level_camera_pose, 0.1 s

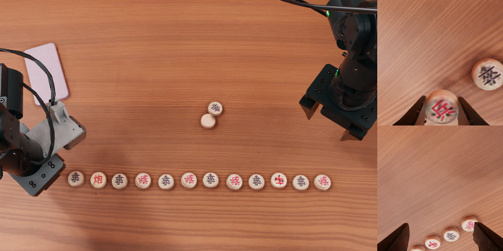R 225 623 312, 0 100 -1, 80 0 -61, 58. L -239 675 253, 5 98 17, 74 8 -67, 23. Camera 707, 0 90 44, 100 0 0
R556656328500600499580500439058 L440669313505598517574508433023

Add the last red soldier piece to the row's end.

L441672310507599513573503432000
